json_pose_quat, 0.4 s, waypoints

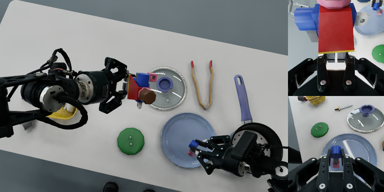R 323 -175 115, 23 73 -64, 86 -46 -21, 26. L 429 57 294, 43 -51 -75, -87 0 -49, 43. Camera 205 -28 992, 27 5 -96, 19 -98 0
{"right": {"position": [0.323, -0.175, 0.115], "rotation": [0.294, -0.798, -0.430, -0.303], "gripper": 0.026}, "left": {"position": [0.429, 0.057, 0.294], "rotation": [0.006, 0.613, -0.706, 0.356], "gripper": 0.043}}

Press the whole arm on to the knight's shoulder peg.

{"right": {"position": [0.348, -0.121, 0.192], "rotation": [0.195, -0.866, -0.449, -0.099], "gripper": 0.000}, "left": {"position": [0.411, 0.032, 0.257], "rotation": [0.160, 0.791, -0.483, 0.340], "gripper": 0.000}}
